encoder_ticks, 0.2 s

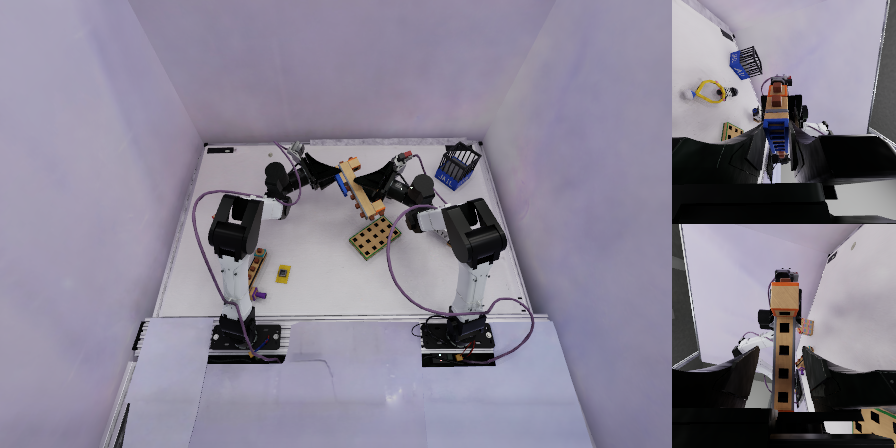R joints 17 114 55 70 -44 86, 410 -29 202, 47 87 12, 23 1 -97, 68. L joints -14 122 68 65 50 -87, 454 37 205, 42 -90 12, -23 2 97, 31. Camera -178 27 953, 51 1 -86, 0 -100 -2
2243,3348,2670,2846,1547,3023,68,1891,3438,2822,2790,2620,1054,31

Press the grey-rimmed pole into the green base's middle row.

2252,3360,2686,2830,1562,3021,68,1891,3438,2822,2790,2620,1054,0
